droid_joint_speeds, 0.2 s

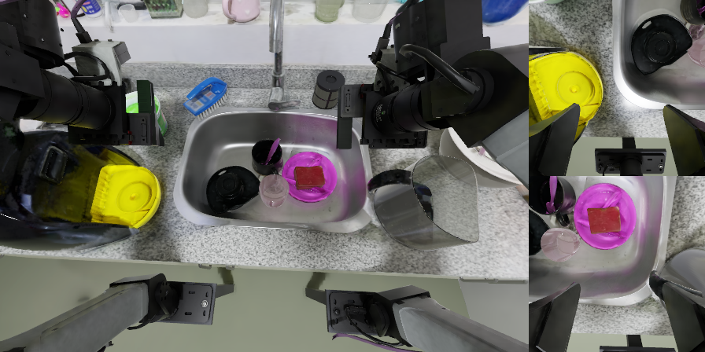R joints 14 77 75 -55 7 9, 306 -170 364, 55 2 -84, 4 -100 1, 86. L joints 9 75 79 -63 5 8, 284 265 381, 52 0 -86, 0 -100 0, 87. Camera 55 3 715, 43 4 -90, 5 -100 -2

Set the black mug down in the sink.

[0.01, -0.02, -0.01, 0.01, 0.00, 0.00, 0.00, 0.00, 0.00, 0.00, 0.00, 0.00, 0.00, 0.00]
